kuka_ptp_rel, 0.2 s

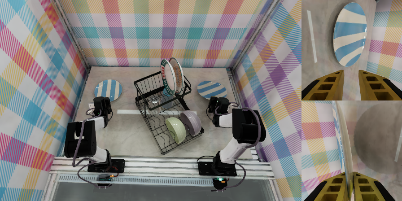R joints -4 101 30 45 0 91, 424 -339 66, 89 -7 -45, -45 4 -89, 5. L joints 7 85 27 26 -1 -90, 379 354 85, 83 12 -54, 53 8 84, 20. Camera -148 49 962, 53 2 -85, 3 -100 -1

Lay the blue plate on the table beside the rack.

R: PTP_REL {A1 0.15, A2 0.18, A3 -0.03, A4 0.31, A5 -0.07, A6 0.00}
R: GRIP(0.0)
L: PTP_REL {A1 0.00, A2 0.12, A3 -0.10, A4 0.43, A5 0.03, A6 -0.04}
